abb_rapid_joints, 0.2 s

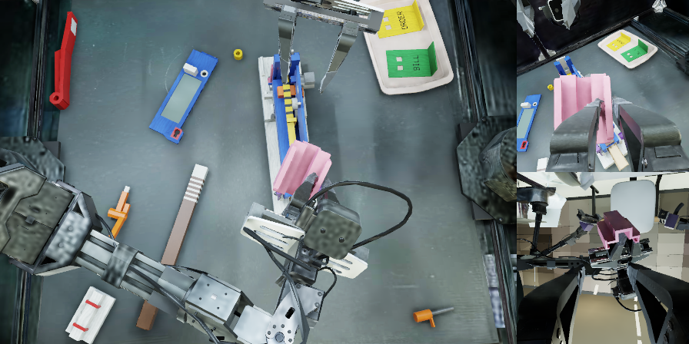R joints -37 15 -8 64 104 75, 64 -59 304, -87 28 -40, -30 -96 -1, 40. L joints -28 40 -43 68 98 -81, -65 -74 265, 87 -32 -38, -40 -90 -15, 6. Camera -199 8 874, 24 0 -97, -4 -100 -1
T_ROB_R: MoveAbsJ [-37.4,14.9,-8.3,64.1,104.4,74.6], vmax, fine, tool0;
T_ROB_R: g_MoveTo 39.7;
T_ROB_L: MoveAbsJ [-28.4,40.1,-43.5,67.9,98.1,-80.8], vmax, fine, tool0;
T_ROB_L: g_MoveTo 6.5;

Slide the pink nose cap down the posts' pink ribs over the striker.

T_ROB_R: MoveAbsJ [-37.2,14.1,-8.2,64.6,104.8,74.9], vmax, fine, tool0;
T_ROB_R: g_MoveTo 40.0;
T_ROB_L: MoveAbsJ [-28.3,38.9,-41.6,72.3,100.5,-85.0], vmax, fine, tool0;
T_ROB_L: g_MoveTo 0.0;
